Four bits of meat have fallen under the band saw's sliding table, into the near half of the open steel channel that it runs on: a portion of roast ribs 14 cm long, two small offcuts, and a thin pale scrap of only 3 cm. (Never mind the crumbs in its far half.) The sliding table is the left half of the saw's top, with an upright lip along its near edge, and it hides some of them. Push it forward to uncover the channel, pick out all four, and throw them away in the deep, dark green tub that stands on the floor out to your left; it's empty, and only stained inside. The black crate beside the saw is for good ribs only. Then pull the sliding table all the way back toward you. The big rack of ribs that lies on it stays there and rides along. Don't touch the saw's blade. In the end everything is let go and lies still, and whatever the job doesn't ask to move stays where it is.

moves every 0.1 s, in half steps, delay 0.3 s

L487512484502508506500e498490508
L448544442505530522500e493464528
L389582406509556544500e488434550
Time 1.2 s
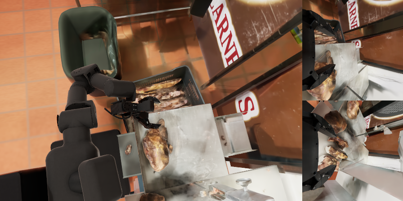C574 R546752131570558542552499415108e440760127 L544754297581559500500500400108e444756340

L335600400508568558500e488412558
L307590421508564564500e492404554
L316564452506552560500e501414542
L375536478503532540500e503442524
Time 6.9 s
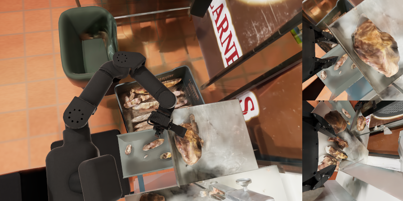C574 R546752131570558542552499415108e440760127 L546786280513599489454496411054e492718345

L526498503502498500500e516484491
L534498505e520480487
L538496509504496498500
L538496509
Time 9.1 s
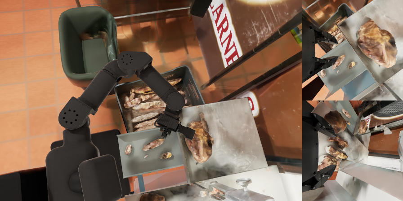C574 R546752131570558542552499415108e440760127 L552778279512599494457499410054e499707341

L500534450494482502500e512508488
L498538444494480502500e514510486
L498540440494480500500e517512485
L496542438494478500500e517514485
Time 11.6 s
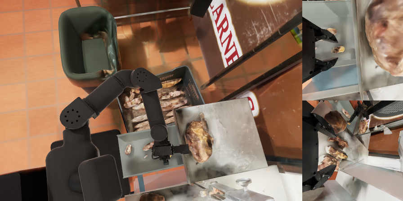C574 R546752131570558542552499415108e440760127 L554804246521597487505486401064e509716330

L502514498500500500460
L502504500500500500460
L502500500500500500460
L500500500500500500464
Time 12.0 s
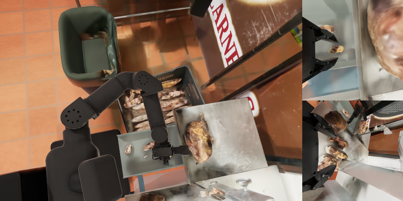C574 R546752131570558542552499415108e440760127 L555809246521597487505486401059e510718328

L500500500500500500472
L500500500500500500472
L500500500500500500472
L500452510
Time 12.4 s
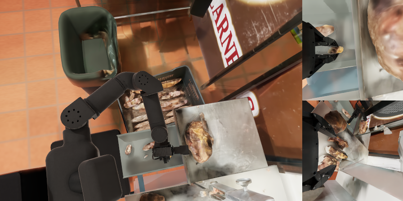C574 R546752131570558542552499415108e440760127 L555809246521597487505486401028e509718328

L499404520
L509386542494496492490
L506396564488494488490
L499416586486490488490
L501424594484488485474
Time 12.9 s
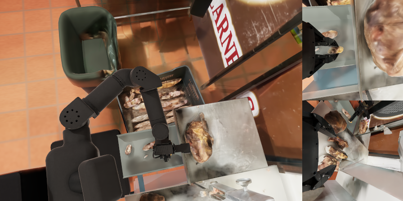C574 R546752131570558542552499415108e440760127 L554798249521597487506485401028e506713333

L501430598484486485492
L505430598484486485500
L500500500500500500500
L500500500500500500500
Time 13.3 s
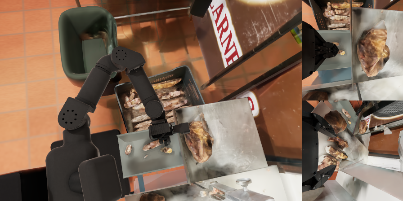C574 R546752131570558542552499415108e440760127 L554781267530593479512474404000e489707348

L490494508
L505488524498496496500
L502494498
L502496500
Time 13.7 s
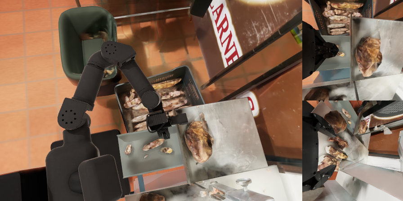C574 R546752131570558542552499415108e440760127 L553777273533591476513470405000e480706352

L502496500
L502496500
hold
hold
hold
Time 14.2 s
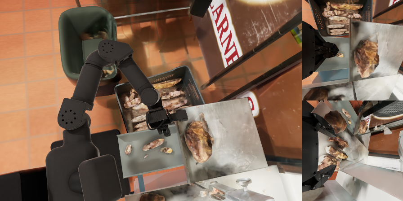C574 R546752131570558542552499415108e440760127 L554777274534591476514470406000e477706353

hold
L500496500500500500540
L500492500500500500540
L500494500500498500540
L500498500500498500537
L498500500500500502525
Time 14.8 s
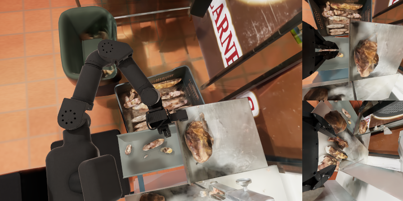C574 R546752131570558542552499415108e440760127 L554776274534591475513469406018e477706353

L498500500500500502514
hold
hold
hold
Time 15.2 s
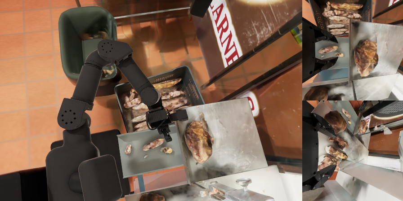C574 R546752131570558542552499415108e440760127 L554775274534591475514469406061e477706353

hold
L502506494502504500500e512500494
L505524478508516502500e539498483
L503550458516530505500e573498464
L502568442522538507500e596500445
L498578438526544509500e606500430
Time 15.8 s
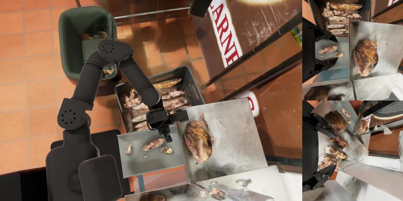C574 R546752131570558542552499415108e440760127 L554776273533591476511471405063e480706352

L494580442528546509500e601502419
L494572450528542507500e587504419
L493560462524534505500e566504428
L495538480514520502500e538504455
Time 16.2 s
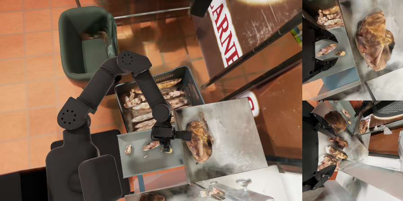C574 R546752131570558542552499415108e440760127 L555789261524596483484487402063e498705341

L496518494506508502500e513502484
L496508502
L496506502
L496506502
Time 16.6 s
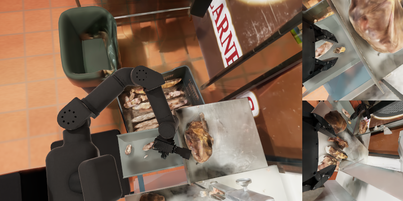C574 R546752131570558542552499415108e440760127 L555798254519598492464500407063e510705329

L496504502
L496504502
L498504502
hold
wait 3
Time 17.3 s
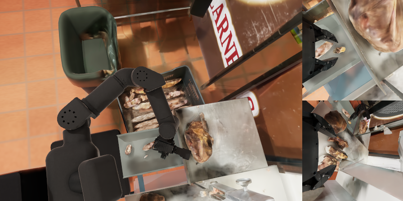C574 R546752131570558542552499415108e440760127 L554799254519598493464500407063e511706328

L502512500
L504524498
L502530496
L504528496
L506528498
L506528498
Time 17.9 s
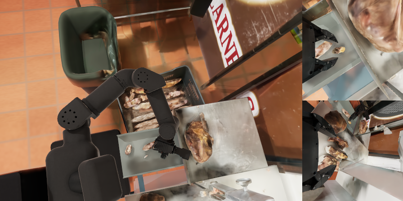C574 R546752131570558542552499415108e440760127 L555802254519598493463500407063e511707327

L506530496
L504524496
L502510498498498500460
L502502500498498500460
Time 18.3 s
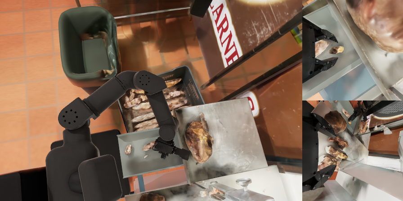C574 R546752131570558542552499415108e440760127 L556808254519598493463500407063e512710326

L502500500500500498460
L502498498500500498465
L500498500500500500472
L500500500500500500472
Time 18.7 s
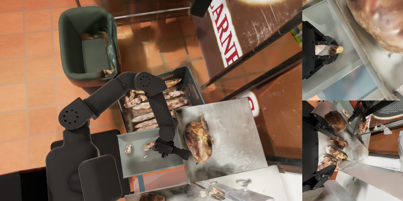C574 R546752131570558542552499415108e440760127 L556810254519598492464500407032e512712325

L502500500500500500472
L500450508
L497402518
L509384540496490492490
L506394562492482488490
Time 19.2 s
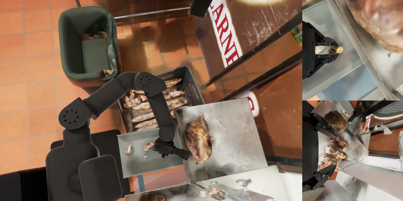C574 R546752131570558542552499415108e440760127 L555809254518598493464500407029e511710327

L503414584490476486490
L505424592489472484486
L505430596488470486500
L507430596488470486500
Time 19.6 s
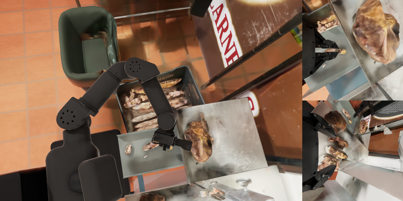C574 R546752131570558542552499415108e440760127 L555789264523597491472498404007e502702337

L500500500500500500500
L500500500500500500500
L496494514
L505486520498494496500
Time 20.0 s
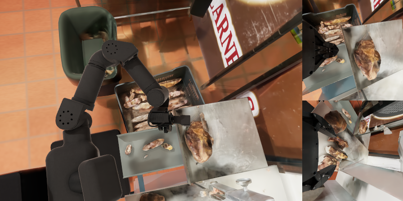C574 R546752131570558542552499415108e440760127 L556777281533594490490493401000e483700351

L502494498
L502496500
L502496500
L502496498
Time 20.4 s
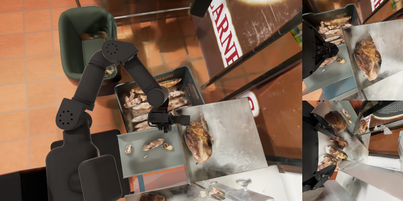C574 R546752131570558542552499415108e440760127 L556777282533594490491492401000e483700351

hold
hold
hold
L500496500500500500540
L500492500500500500540
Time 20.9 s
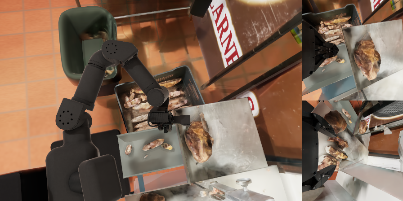C574 R546752131570558542552499415108e440760127 L556777282533594489491492401000e483700351

L500494500500500500540
L500498502500500500540
L500500502502500500530
L500500502502500500518
L500500500500500500507
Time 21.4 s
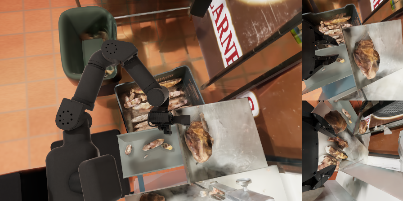C574 R546752131570558542552499415108e440760127 L556776282533594489491492401044e483700351

hold
hold
hold
hold
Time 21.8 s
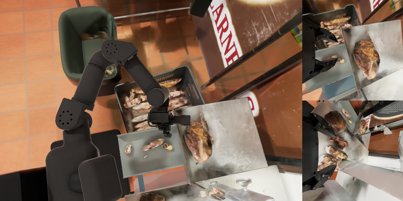C574 R546752131570558542552499415108e440760127 L556776282533594490490492401068e483700350

L500502498e502500498
L500506488498496502500e508500496
L499512476498494502500e516500493
L495520466498492502500e522502489
L491526458498488504500e527504485
L488530454498486506500e533504481
L484534451498484506500e535504479
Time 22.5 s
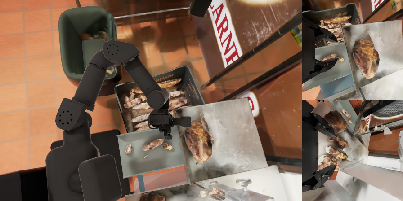C574 R546752131570558542552499415108e440760127 L557777279534593489494491401068e485700349

L478538453498482506500e535506477
L467542457500482508500e537508475
L461544463502482510500e539508473
L457544469502480510500e537508471
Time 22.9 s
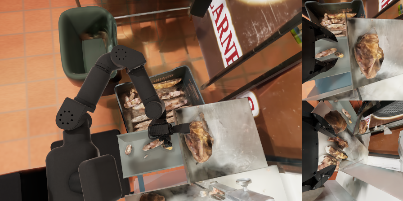C574 R546752131570558542552499415108e440760127 L555782269533594491507489401068e492700346

L455544476504480510500e535510471
L451542482506480512500e535510469
L450538488506482510500e531510471
L452532494508484508500e527508473
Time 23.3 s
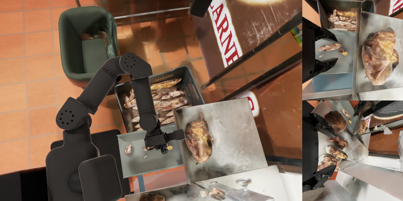C574 R546752131570558542552499415108e440760127 L549790262529596497523490403068e499702340

L454530500508486510500e523508477
L462524501506488508500e519508481
L472518505506492504500e512506486
L480510503504496504500e508504492
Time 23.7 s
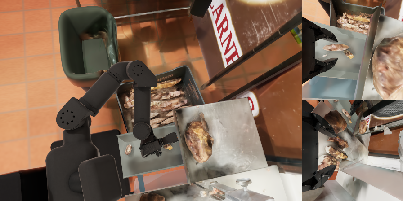C574 R546752131570558542552499415108e440760127 L540796261522597504536496407068e505703335

L490506502e502502496
L496502500
hold
hold
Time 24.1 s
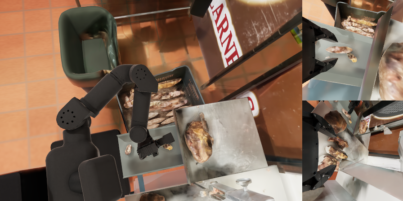C574 R546752131570558542552499415108e440760127 L535799261519598508541500409068e507704332

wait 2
L500514500
L502522502
L504526504
L504524504
L504522502
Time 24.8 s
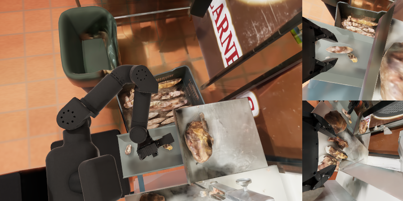C574 R546752131570558542552499415108e440760127 L535800261519598508541500409068e508705331

L504520502
L502516502
L502516504
L502514502
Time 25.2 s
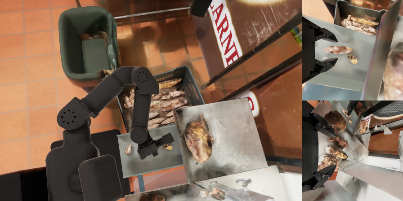C574 R546752131570558542552499415108e440760127 L536805261518598508542500409068e509707331

L502514502
L502512502
L502512502
L502510500
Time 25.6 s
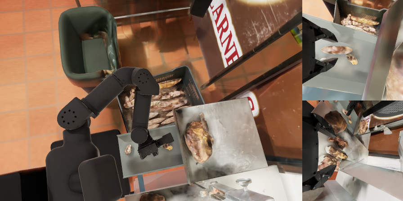C574 R546752131570558542552499415108e440760127 L536807262518598508542500409068e509708330

L502510500
L502508502
L500508502
L502506502
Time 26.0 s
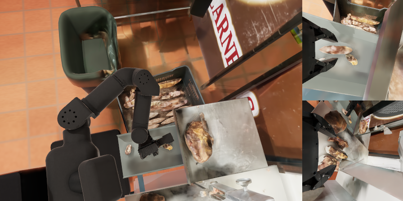C574 R546752131570558542552499415108e440760127 L536809262518598508542500409068e509709330

L502504500500500500460
L500502500500500500460
L500502500500500500460
L502502500500500500460
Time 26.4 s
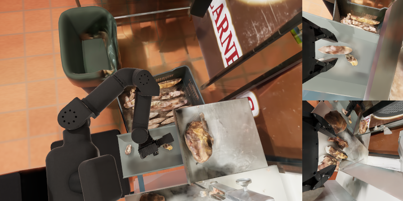C574 R546752131570558542552499415108e440760127 L537810262518598508542500409064e509710330

L502502500500500500469
L500502502500500498469
L500500502498500498469
L500500502
